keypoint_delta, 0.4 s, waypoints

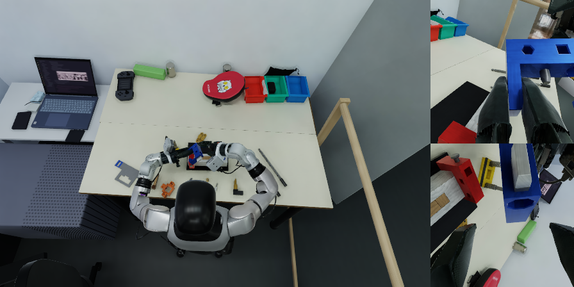R -25 914 467, -74 59 33, -56 -81 19, 65. L -84 952 479, 95 -4 31, 28 -33 -90, 10. Camera 1126, 2 88 48, 100 -2 0

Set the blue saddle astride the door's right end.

R496493501503496508502506494 L500500500497503509503497491
